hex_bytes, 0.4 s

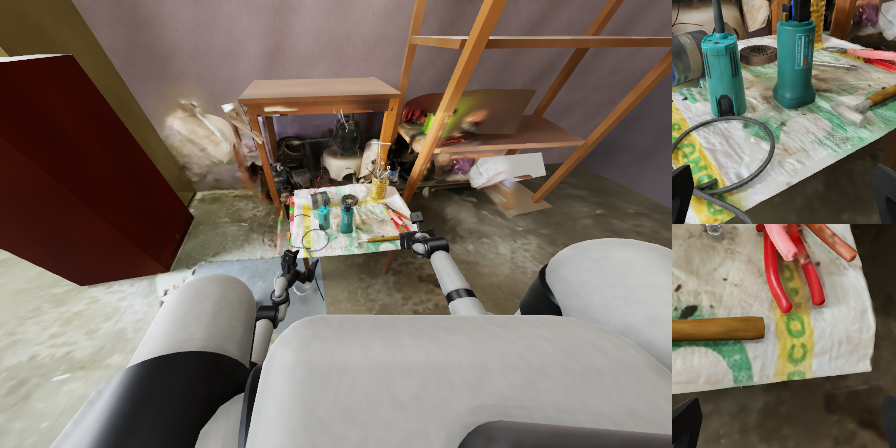R 332 624 527, 10 67 74, 98 -18 3, 89. L -114 622 423, 48 11 87, 88 -1 -48, 89. Base. Camera 755, 0 72 70, 100 0 0

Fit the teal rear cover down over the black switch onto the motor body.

8008008008008008000008008008008008008000249027FF800
